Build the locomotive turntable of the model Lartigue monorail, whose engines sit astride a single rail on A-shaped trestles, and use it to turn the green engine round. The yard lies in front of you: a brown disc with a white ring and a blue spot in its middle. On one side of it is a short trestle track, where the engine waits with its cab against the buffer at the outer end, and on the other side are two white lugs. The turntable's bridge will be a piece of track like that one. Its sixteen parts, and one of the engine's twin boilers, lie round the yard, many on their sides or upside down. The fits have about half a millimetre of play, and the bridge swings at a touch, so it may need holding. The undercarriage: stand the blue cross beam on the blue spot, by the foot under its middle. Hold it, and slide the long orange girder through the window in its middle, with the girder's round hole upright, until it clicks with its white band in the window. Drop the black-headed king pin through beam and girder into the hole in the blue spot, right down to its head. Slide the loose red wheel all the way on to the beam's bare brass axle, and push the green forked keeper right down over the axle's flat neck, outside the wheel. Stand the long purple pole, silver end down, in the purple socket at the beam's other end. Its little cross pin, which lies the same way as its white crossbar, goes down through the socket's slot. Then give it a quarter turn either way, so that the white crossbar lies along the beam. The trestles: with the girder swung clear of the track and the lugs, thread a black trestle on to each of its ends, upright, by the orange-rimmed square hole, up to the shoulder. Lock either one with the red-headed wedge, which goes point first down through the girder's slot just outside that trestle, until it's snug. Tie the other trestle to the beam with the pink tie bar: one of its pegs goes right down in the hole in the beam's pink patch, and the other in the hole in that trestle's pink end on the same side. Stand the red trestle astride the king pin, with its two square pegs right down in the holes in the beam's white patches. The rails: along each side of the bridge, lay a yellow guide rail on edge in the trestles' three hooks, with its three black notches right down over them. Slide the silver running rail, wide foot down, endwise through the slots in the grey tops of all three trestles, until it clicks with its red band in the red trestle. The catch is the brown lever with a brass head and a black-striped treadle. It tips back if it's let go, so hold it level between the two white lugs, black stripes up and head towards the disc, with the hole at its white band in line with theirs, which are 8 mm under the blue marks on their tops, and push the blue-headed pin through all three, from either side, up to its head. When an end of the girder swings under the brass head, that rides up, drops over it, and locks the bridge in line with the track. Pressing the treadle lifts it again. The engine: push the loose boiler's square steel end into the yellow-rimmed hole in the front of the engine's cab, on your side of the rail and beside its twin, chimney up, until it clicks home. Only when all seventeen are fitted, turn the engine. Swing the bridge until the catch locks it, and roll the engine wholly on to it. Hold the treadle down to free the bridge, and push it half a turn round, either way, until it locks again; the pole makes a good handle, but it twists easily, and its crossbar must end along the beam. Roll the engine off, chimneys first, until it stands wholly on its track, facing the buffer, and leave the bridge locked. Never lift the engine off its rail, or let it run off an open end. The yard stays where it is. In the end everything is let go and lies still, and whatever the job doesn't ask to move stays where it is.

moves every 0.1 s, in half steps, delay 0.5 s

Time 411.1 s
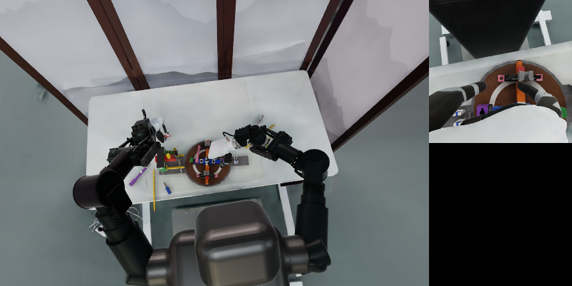C569 R499776329498586449400501505037e579711309 L448751354542589485492520598027e428663281

L483512519514516525500
L485518520514518527500
L485522516512516526500
L483528517514516529500
L483532519513516531500
L478544523510514526500
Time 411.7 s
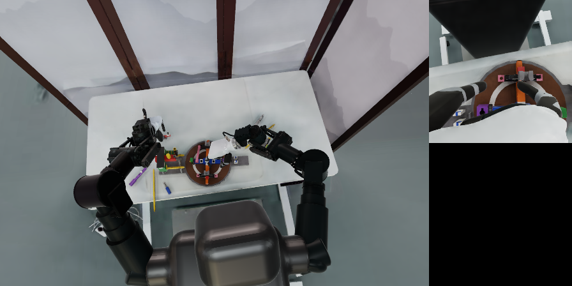C569 R499776329498586449400501505037e579711309 L446751356535593488495515599027e429663282

L475552526509512522500
L471560528504506513500
L473566526
L471568528
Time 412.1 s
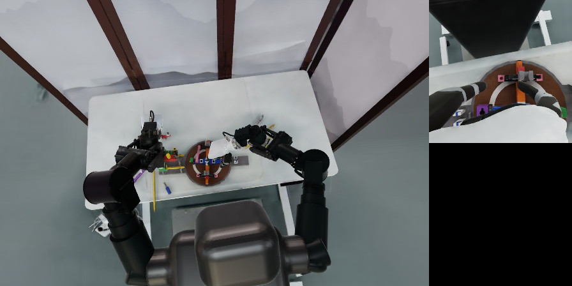C569 R499776329498586449400501505037e579711309 L442754362514599496505503600027e433665285

L482546513
L484548510
L483560519
L477574519
